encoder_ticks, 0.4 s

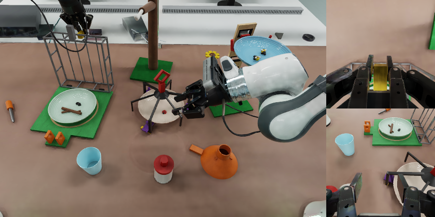R joints -42 31 81 -157 -26 203 -26, 311 -64 219, 14 80 -58, 99 -16 1, 52. L joints -18 28 0 -87 2 128 -9, 718 319 237, 20 -3 -98, -16 -99 0, 21. Camera -134 6 728, 65 -4 -76, -2 -100 3
1569,2398,2973,258,1755,4356,1757,52,1846,2365,2044,1057,2071,3509,1948,21

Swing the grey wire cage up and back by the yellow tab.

1569,2398,2973,258,1755,4356,1757,52,1844,2366,2046,1059,2068,3508,1950,52
